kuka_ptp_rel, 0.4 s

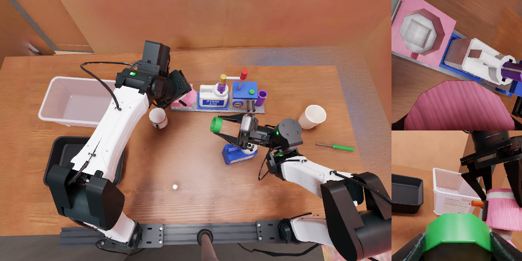R joints 13 91 28 66 -61 -12, 304 -34 210, 29 96 1, 93 -28 25, 45. L joints -16 105 95 -49 14 -44, 429 82 201, 40 -37 -84, 30 -82 50, 60. Camera 68 36 801, 35 0 -94, -3 -100 -1

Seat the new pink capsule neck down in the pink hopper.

R: PTP_REL {A1 0.16, A2 -0.29, A3 -0.38, A4 0.12, A5 0.78, A6 0.18}
R: GRIP(0.0)
L: PTP_REL {A1 -5.71, A2 21.92, A3 27.19, A4 -14.48, A5 -21.73, A6 -1.97}
L: GRIP(19.8)
